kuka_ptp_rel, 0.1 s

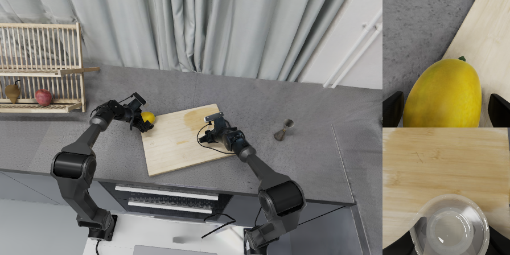R joints 25 93 -62 3 23 -2, 387 -103 43, 57 27 -78, 43 -90 0, 44. L joints -2 99 -74 -33 47 59, 418 195 47, 41 -38 -83, -68 -73 0, 82. Camera -126 -37 883, 53 3 -85, 9 -100 2

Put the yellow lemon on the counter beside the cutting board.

R: PTP_REL {A1 -0.01, A2 0.06, A3 -0.05, A4 0.10, A5 0.05, A6 -0.07}
R: GRIP(38.3)
L: GRIP(76.0)
